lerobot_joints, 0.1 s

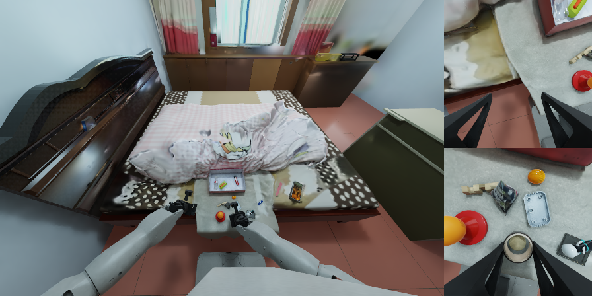R joints -3 -25 57 84 -56 -30 -38, 371 -28 33, 40 11 -91, 26 -97 0, 48. L joints -3 48 -38 -95 58 39 -20, 417 285 106, 36 -10 -93, -26 -97 0, 89. Torso joints -297. Base. Camera 160 58 991, 66 0 -75, 0 -100 -1
{"right_j1.pos": -3.0, "right_j2.pos": -24.6, "right_j3.pos": 56.7, "right_j4.pos": 83.9, "right_j5.pos": -55.6, "right_j6.pos": -29.7, "right_j7.pos": -38.4, "right_grip.pos": 53, "left_j1.pos": -3.2, "left_j2.pos": 47.9, "left_j3.pos": -38.5, "left_j4.pos": -94.7, "left_j5.pos": 57.9, "left_j6.pos": 38.9, "left_j7.pos": -19.8, "left_grip.pos": 98, "t1.pos": -297.3, "forward.pos": 0.0, "left.pos": 0.0, "turn_left.pos": 0.0}

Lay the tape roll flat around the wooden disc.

{"right_j1.pos": -3.0, "right_j2.pos": -24.5, "right_j3.pos": 56.7, "right_j4.pos": 83.8, "right_j5.pos": -55.4, "right_j6.pos": -29.4, "right_j7.pos": -38.3, "right_grip.pos": 48, "left_j1.pos": -3.2, "left_j2.pos": 47.9, "left_j3.pos": -38.5, "left_j4.pos": -94.7, "left_j5.pos": 57.9, "left_j6.pos": 38.9, "left_j7.pos": -19.8, "left_grip.pos": 100, "t1.pos": -297.3, "forward.pos": -0.2, "left.pos": 0.2, "turn_left.pos": 0.0}
